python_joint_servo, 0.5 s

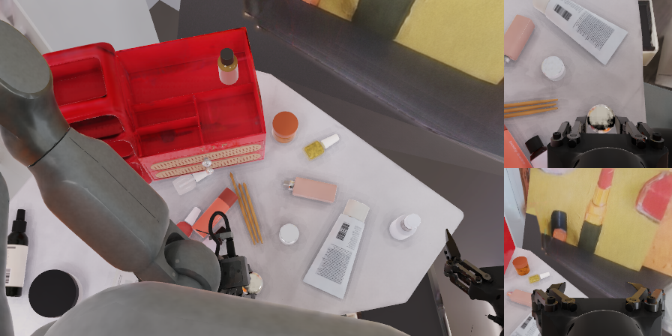R joints 43 -61 -105 139 42 -19 -16, 303 -336 240, 80 20 -56, 26 -97 2, 89. L joints -16 -71 110 -121 -96 19 -45, 182 -17 30, 11 -33 -94, -94 -34 1, 41. Camera 108 -32 1107, 26 5 -97, 18 -98 0
right.servo_j([0.759, -1.068, -1.837, 2.423, 0.726, -0.340, -0.279])
right.gripper.move(0.089)
left.servo_j([-0.286, -1.237, 1.915, -2.112, -1.669, 0.329, -0.778])
left.gripper.move(0.041)

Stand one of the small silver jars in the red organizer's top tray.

left.servo_j([-0.335, -1.218, 1.892, -2.171, -1.707, 0.352, -0.793])
left.gripper.move(0.026)
